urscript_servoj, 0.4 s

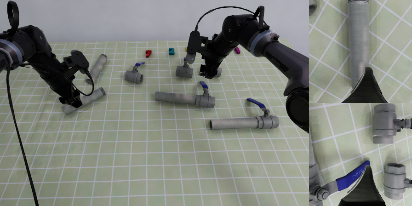R joints 13 136 -122 6 57 -65, 548 -132 97, 43 15 -89, 89 -25 39, 57. L joints 2 114 -94 -10 67 64, 428 286 90, 11 -11 -99, -85 -53 -4, 53. Camera 32 38 551, 62 0 -78, -2 -100 -2
servoj([0.2334, 2.3764, -2.1303, 0.1021, 0.9866, -1.1338]) # right
rq_move(110) # right
servoj([0.0327, 1.9869, -1.6416, -0.1801, 1.1727, 1.1093]) # left
rq_move(119) # left

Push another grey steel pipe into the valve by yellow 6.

servoj([0.2639, 2.5296, -2.3133, 0.1031, 0.9991, -1.0886]) # right
rq_move(118) # right
servoj([0.1921, 2.0747, -1.6979, -0.2728, 1.1774, 1.2540]) # left
rq_move(116) # left
